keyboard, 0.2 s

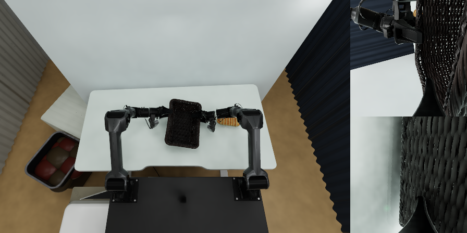R 107 1061 560, -94 35 6, -35 -93 -11, 61. L -48 1016 570, 96 28 10, -29 95 14, 49. Camera 1144, -1 88 47, 100 1 0

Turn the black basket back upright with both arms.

R> f9 s1 k2 e1 z14 L> a1 f9 s1 k2 q1 z2
